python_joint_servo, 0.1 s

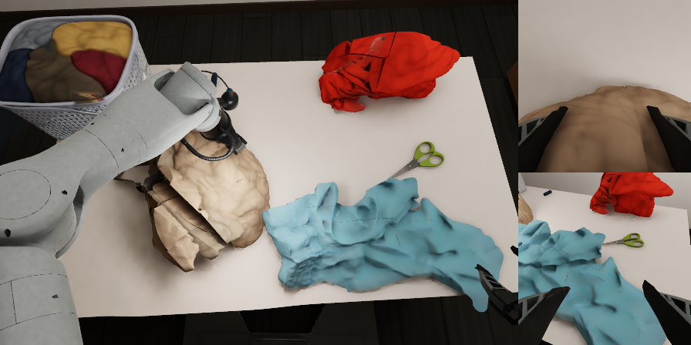R joints -123 -79 153 -120 0 28 82, 256 -405 171, 76 32 -57, 37 -93 -2, 82. L joints 4 -63 21 -60 -82 52 -17, 566 126 89, 18 -17 -97, -69 -73 0, 82. Camera 153 0 845, 39 6 -92, 2 -100 -6
right.servo_j([-2.153, -1.376, 2.674, -2.092, 0.000, 0.485, 1.428])
right.gripper.move(0.082)
left.servo_j([0.065, -1.103, 0.372, -1.052, -1.427, 0.916, -0.294])
left.gripper.move(0.082)

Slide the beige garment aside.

left.servo_j([-0.004, -1.079, 0.506, -1.118, -1.484, 0.858, -0.306])
